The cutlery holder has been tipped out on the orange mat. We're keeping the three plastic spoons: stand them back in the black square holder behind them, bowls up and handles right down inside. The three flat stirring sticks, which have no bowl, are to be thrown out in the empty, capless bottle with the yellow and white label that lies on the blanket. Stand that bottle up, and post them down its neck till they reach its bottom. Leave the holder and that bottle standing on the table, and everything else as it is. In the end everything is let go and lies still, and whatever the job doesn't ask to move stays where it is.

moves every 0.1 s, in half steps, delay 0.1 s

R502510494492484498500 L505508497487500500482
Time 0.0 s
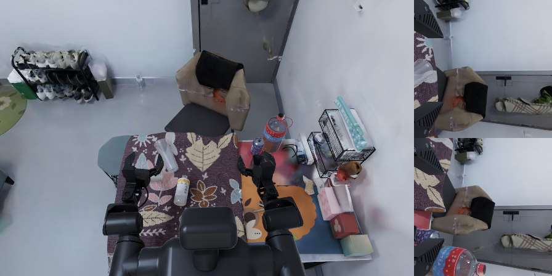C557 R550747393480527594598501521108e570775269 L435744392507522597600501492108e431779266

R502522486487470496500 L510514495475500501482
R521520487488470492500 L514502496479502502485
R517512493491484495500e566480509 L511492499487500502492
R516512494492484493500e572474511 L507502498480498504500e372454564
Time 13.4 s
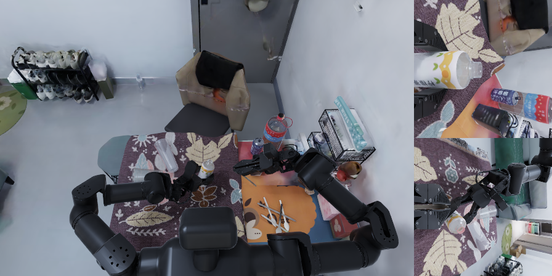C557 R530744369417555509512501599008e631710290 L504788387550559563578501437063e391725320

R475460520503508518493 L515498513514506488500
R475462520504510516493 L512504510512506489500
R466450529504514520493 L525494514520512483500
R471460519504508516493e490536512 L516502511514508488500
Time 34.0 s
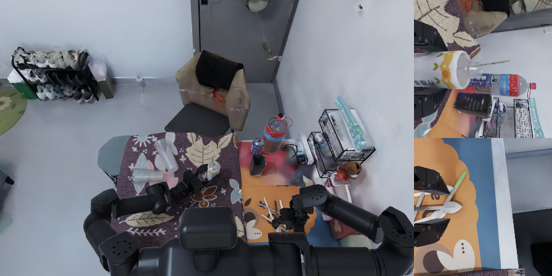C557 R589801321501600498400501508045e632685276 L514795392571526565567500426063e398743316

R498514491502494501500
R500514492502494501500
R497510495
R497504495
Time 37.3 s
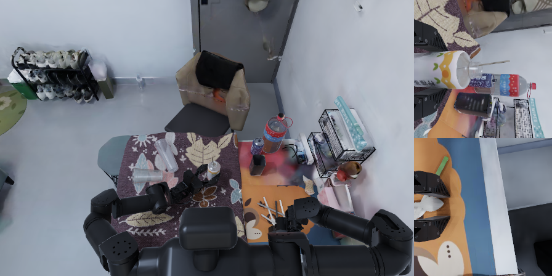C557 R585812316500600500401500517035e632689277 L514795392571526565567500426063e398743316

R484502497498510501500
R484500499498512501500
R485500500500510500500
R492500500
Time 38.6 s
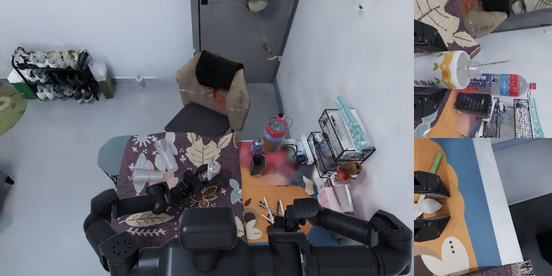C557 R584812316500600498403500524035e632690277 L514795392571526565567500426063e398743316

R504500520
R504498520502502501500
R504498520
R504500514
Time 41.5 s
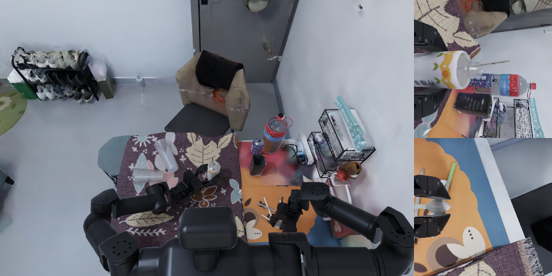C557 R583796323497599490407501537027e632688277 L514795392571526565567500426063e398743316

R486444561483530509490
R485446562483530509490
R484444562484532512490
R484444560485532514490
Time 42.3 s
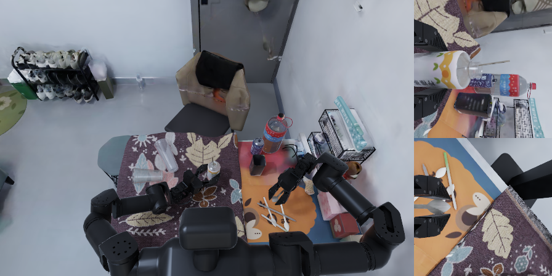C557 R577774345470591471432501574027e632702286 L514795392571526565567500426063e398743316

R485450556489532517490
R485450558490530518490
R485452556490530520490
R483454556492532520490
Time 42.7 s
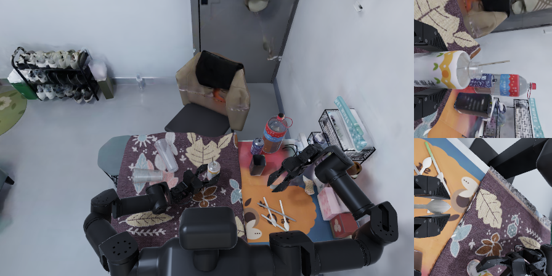C557 R573764356451583472451501587027e631707290 L514795392571526565567500426063e398743316

R486456554492532520490
R486458554494530521490
R485462556496530522490
R486462554496530522490
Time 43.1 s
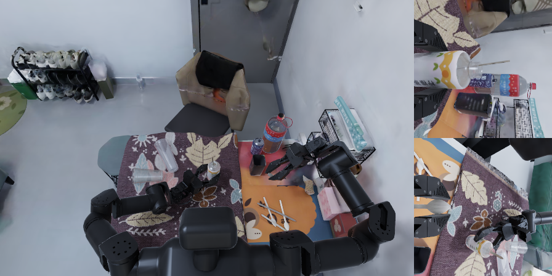C557 R570755368432571482475501597027e630709293 L514795392571526565567500426063e398743316

R486464554495530524490
R486466554497532524490
R486472552499532523490
R489476549498530520490
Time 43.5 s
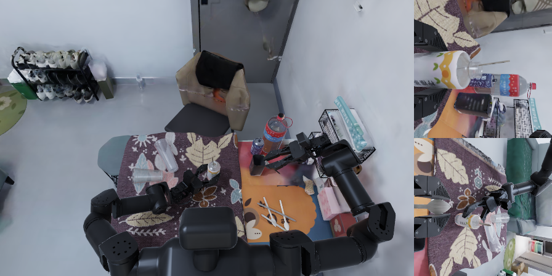C557 R566748380418557499498500600027e630709293 L514795392571526565567500426063e398743316

R490476547500530521490
R489476549502530521490
R490478547502530521490
R486478548504530522490
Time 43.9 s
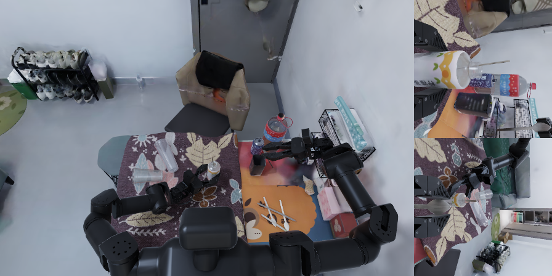C557 R564742392411542520522500598027e630708291 L514795392571526565567500426063e398743316

R486480546504528520490
R485484543504528520490
R474504544507526519490
R464528543506520514490
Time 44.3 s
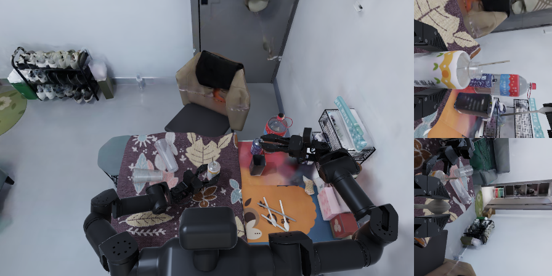C557 R561738403413527542543499590027e631709290 L514795392571526565567500426063e398743316

R467530526502510509490
R489540503
R508558494
R514578489e493538496
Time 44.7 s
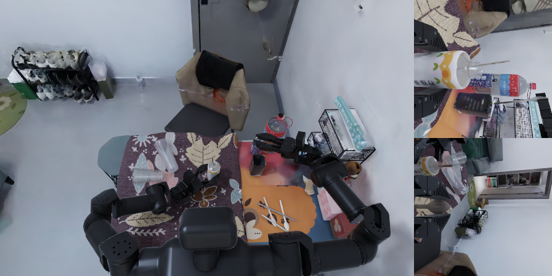C557 R558746406414523546547500588027e629715291 L514795392571526565567500426063e398743316

R512578489
R514572489
R513568491
R508546494
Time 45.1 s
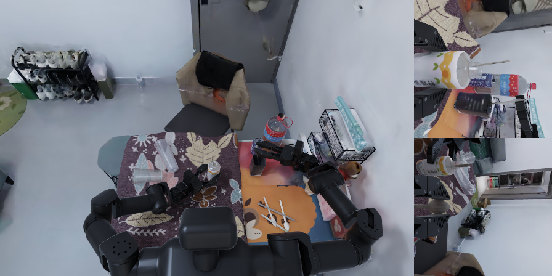C557 R561761405414524546547500588027e628721291 L514795392571526565567500426063e398743316

R506536493
R506532493
R506538493
R504530495
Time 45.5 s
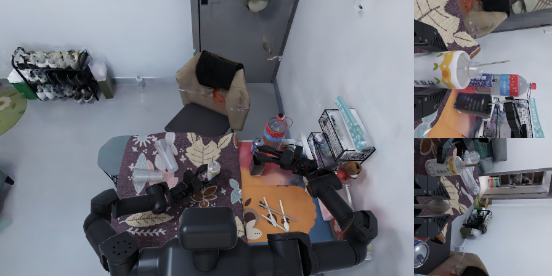C557 R562768404414524546547500588027e627725291 L514795392571526565567500426063e398743316

R503522497
R501518496
R501516496
R501516496
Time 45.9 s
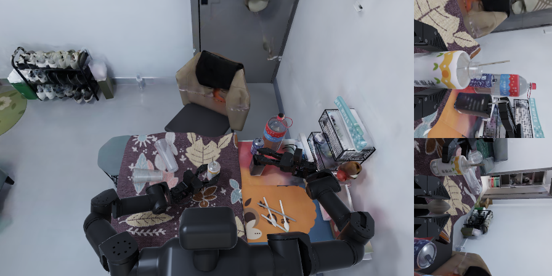C557 R563771404414524546547500588027e626728292 L514795392571526565567500426063e398743316

R501516496
R501516496
R501510496
R499504496
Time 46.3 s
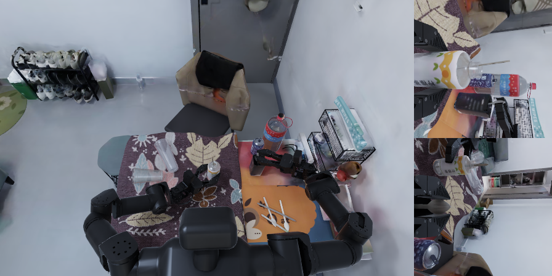C557 R564774403414524546547501588027e625729292 L514795392571526565567500426063e398743316

hold
hold
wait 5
R500500500499500502519
R500500500499500502519
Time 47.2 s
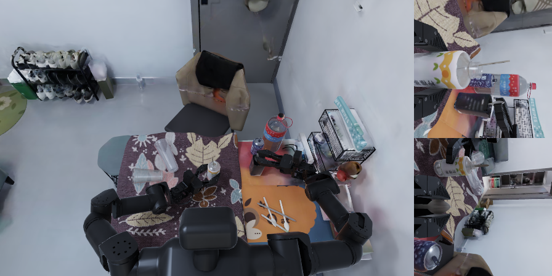C557 R563774403414524545547501588028e626728291 L514795392571526565567500426063e398743316

R523488486499502498517
R544474471497502495507
R556470467498500493500
R537490461491500483500
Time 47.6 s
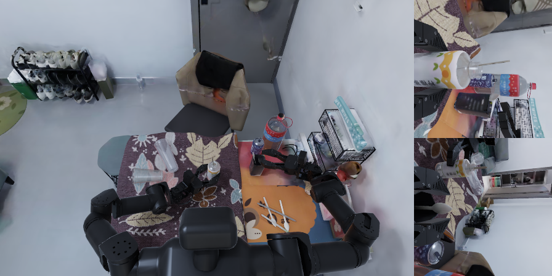C557 R569770399415525546548501588044e628721289 L514795392571526565567500426063e398743316

R519506458483502472500
R503512455481502467500
R496518457481502467500
R492518456480500469500
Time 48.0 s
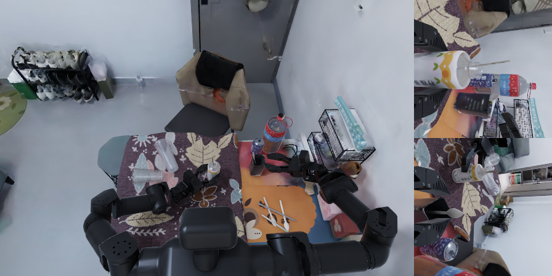C557 R573771391424549544550501586044e632701285 L514795392571526565567500426063e398743316

R494518458480502469500
R494514457482502470500
R491514453482500470500
R492518450483500468500
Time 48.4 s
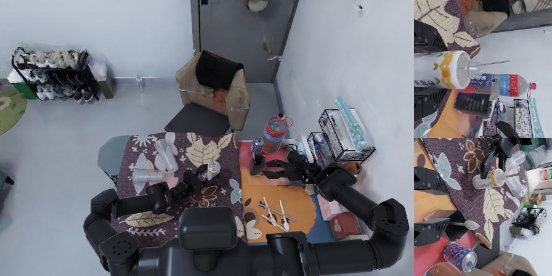C557 R572776382439571536552502585044e631687284 L514795392571526565567500426063e398743316

R491522445482502470500
R492528437482502470500
R493530433482502470500e486462512
R494516458488500484500
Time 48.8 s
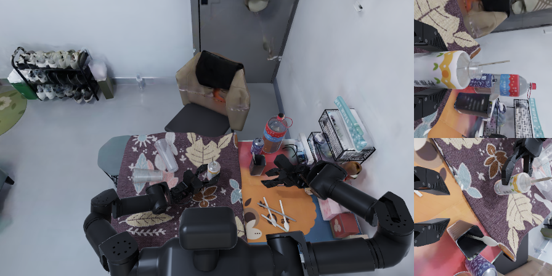C557 R572781372455585528555501584044e629680285 L514795392571526565567500426063e398743316

R494520457488498484500
R500530444486502477500
R492524450489500482500
R495524448488500484500
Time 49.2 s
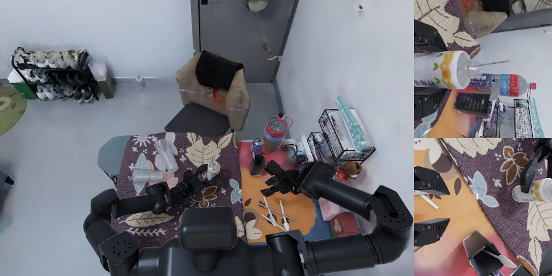C557 R571786361469593520555500583044e627676289 L514795392571526565567500426063e398743316

R498530439485502479500
R496528443485500481500
R494528444485500481500e487504542
R498530443485500479500e481498549
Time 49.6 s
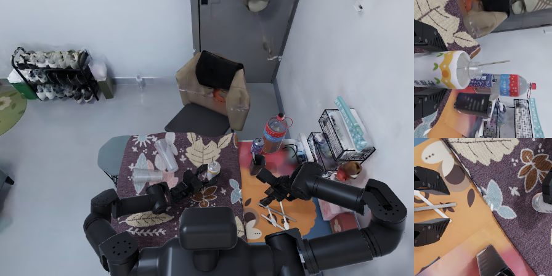C557 R571792350484598512557500582044e625675295 L514795392571526565567500426063e398743316

R493530441486498483500
R498518466490500491500
R499520475493500494500
R501524484496500493500
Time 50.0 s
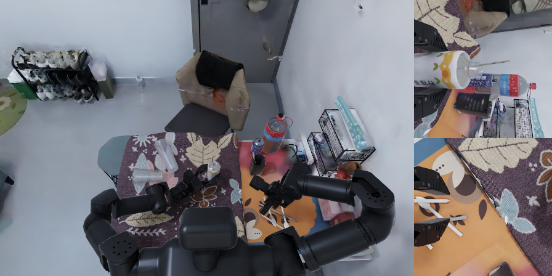C557 R570796342492600505557500582044e621674303 L514795392571526565567500426063e398743316

R500526479493500494500
R501522484495500494500
R502516488497502495500
R502514488497500497500
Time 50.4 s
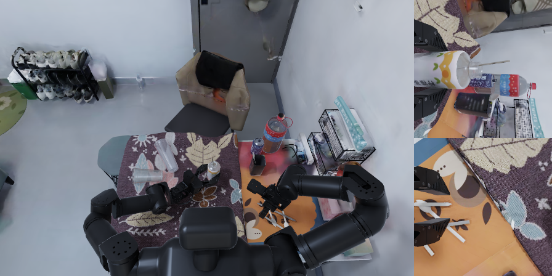C557 R570801339496600502558500582044e619674307 L514795392571526565567500426063e398743316

R500512492497500497500
R500512492
R500512492497500495500
R502510492
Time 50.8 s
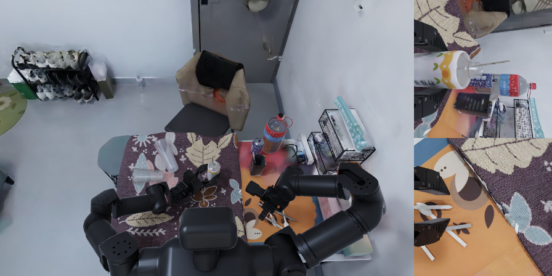C557 R570803337498600501558500582044e617675310 L514795392571526565567500426063e398743316

R501506498
hold
hold
hold
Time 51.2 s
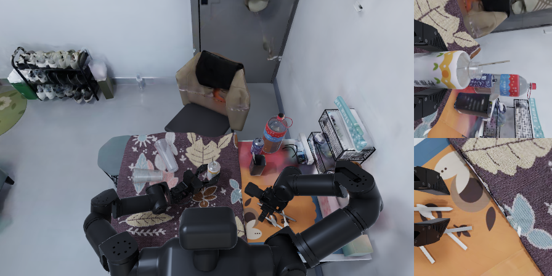C557 R570804336499600500557500582044e616675312 L514795392571526565567500426063e398743316

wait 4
R501504502500502500477
R503510505500502500477
R503514505500500500482
R503512503500500500493
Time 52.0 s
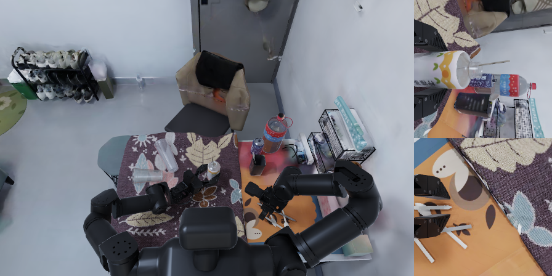C557 R571805337499600500558500581024e616676313 L514795392571526565567500426063e398743316

R502512501
R502514501
R500514500
R500514500
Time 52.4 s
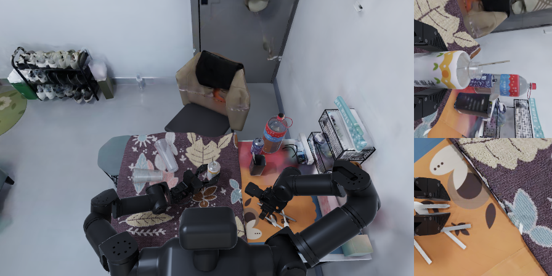C557 R571808338499600500558500581022e616677314 L514795392571526565567500426063e398743316

R500514500
R502512501
R502512501
R500514500
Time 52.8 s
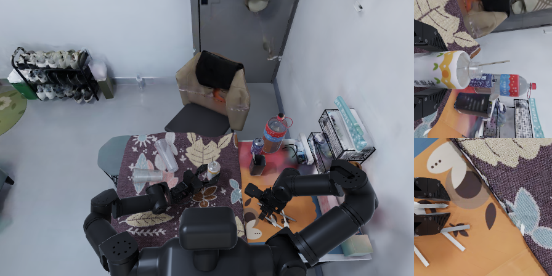C557 R571810338499600500558500581022e615678315 L514795392571526565567500426063e398743316

R501510498
R501506498
R500504500
R500504500
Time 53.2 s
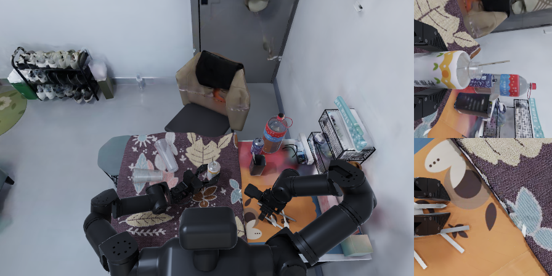C557 R571812337499600500558500581022e615679316 L514795392571526565567500426063e398743316

R499504502
R500504500
R502504501
R502504501
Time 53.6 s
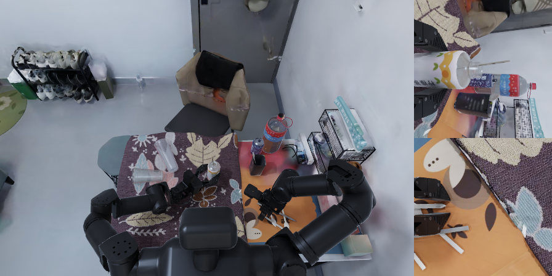C557 R571812338499600500558500581022e615680317 L514795392571526565567500426063e398743316

R500504500
R500500500
hold
R500498500
R500496500
hold
R501498498500500500477
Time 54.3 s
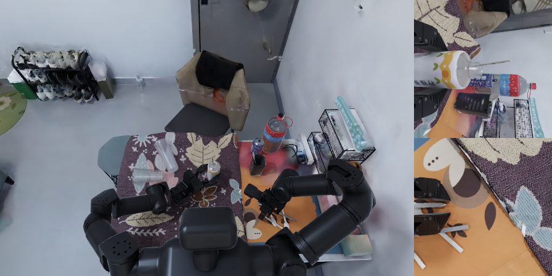C557 R571812338499600500558500581022e615680317 L514795392571526565567500426063e398743316

R501500496500500500477
R501500496500500500485
R501500498500500500493
R500500500500500500493
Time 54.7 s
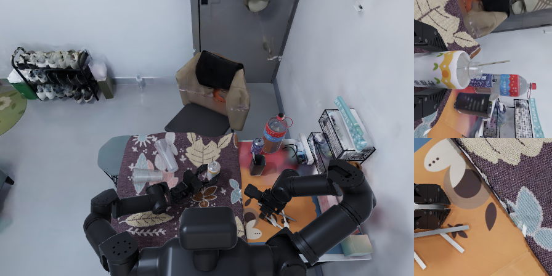C557 R571812338499600500558500581007e615678315 L514795392571526565567500426063e398743316

R500500500500500500493
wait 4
R499464502
R497428503
R474410525511498514493
R456408541518498522493e548492416
R443410552522498530493
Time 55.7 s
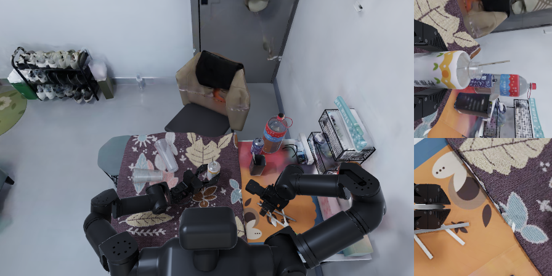C557 R568799339494600503557501582007e619675307 L514795392571526565567500426063e398743316

R436412560523496534493
R434412561523498534493
R434410561525498535493
R434412560525496535493e531598451
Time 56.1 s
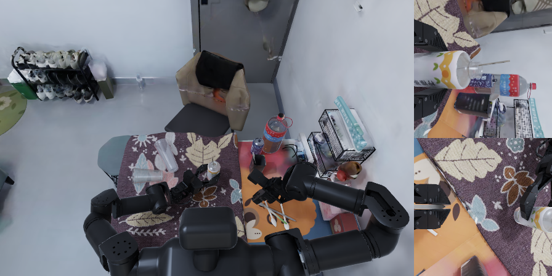C557 R554780352469593519555501583007e628683291 L514795392571526565567500426063e398743316

R430410558525498535493
R428408560525498537493
R437410556523496534493
R446416555520498531493
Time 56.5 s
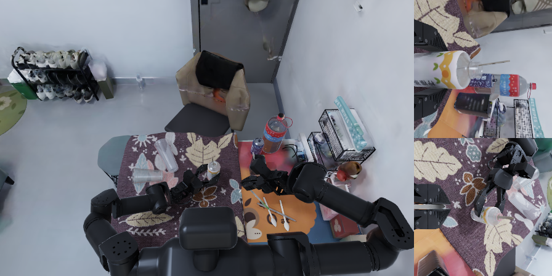C557 R539761363445577533552501585007e632691285 L514795392571526565567500426063e398743316

R446418555519498533493
R440416555521498535493
R440418555519498533493
R438416554519496535493
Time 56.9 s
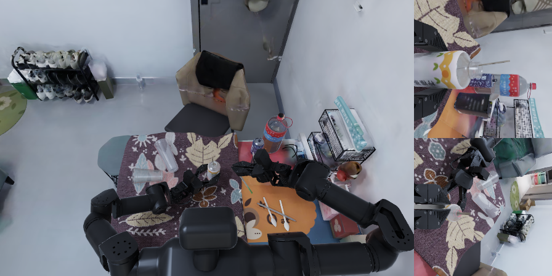C557 R527745374429557541551501586007e631697286 L514795392571526565567500426063e398743316

R435412556520496537493
R438412554521498535493
R436410554520496537493
R448444541513498527493
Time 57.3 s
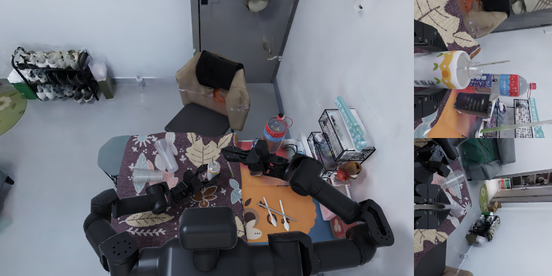C557 R514727385416531546548500588007e628715293 L514795392571526565567500426063e398743316

R463480526506498516493
R474494517505498510493
R481496515504500507493
R484498512
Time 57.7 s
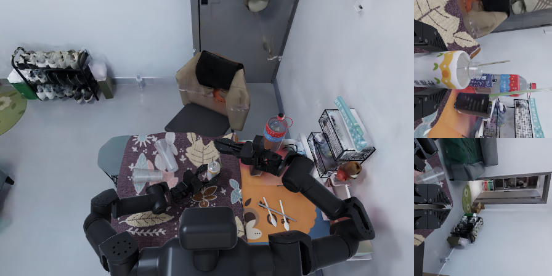C557 R508724390414521546547501588007e623726299 L514795392571526565567500426063e398743316

R488498511503500505493
R488496511503500505493
R489502509501500504493
R489500509501500504493
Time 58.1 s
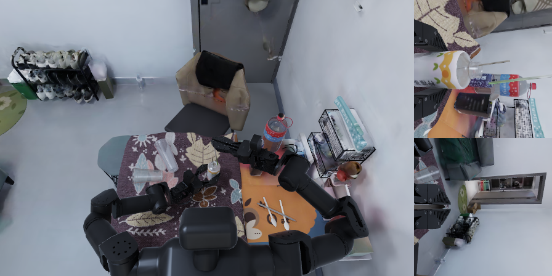C557 R506724391413519546547501588007e621729301 L514795392571526565567500426063e398743316

R491498508
R497498503
hold
hold
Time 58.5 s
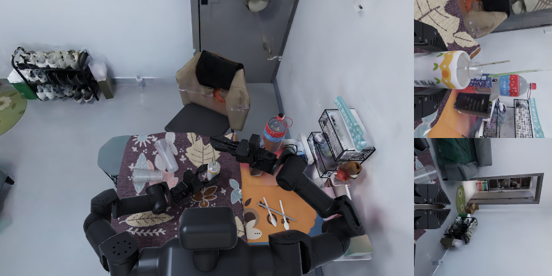C557 R504723392413517546547501588007e620732301 L514795392571526565567500426063e398743316

hold
R503514503503500505493
R503526505504500507493
R504546499
R503546497
R506560495
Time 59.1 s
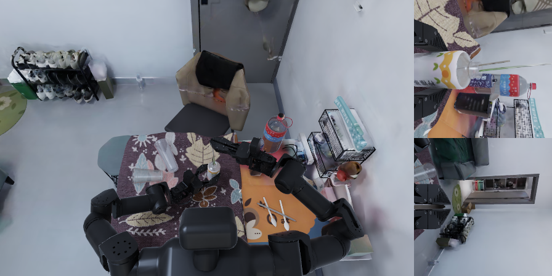C557 R505729393412513547547500588007e620734299 L514795392571526565567500426063e398743316

R508574494
R509572492
R509572492
R508574494
